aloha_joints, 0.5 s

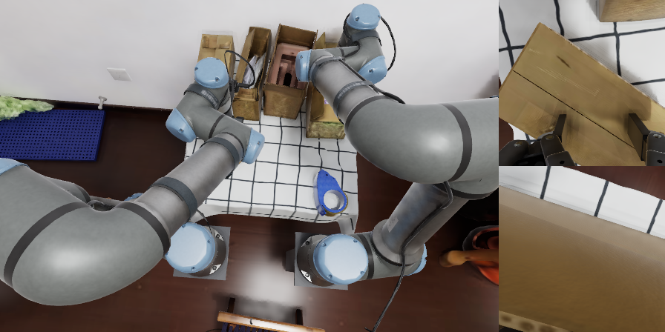R joints -79 -110 -105 -55 90 82, 581 -210 84, 0 0 -100, -95 -30 0, 20. L joints 65 -98 134 -127 -90 -20, 378 152 99, 1 0 -100, -11 -99 0, 58. Camera -32 36 966, 32 2 -95, 7 -100 0
[1.127, -1.711, 2.347, -2.213, -1.566, -0.345, 0.66, -1.385, -1.922, -1.833, -0.954, 1.571, 1.436, 0.22]

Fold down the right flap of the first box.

[1.127, -1.709, 2.347, -2.216, -1.566, -0.345, 0.66, -1.385, -1.924, -1.834, -0.950, 1.571, 1.439, 0.46]
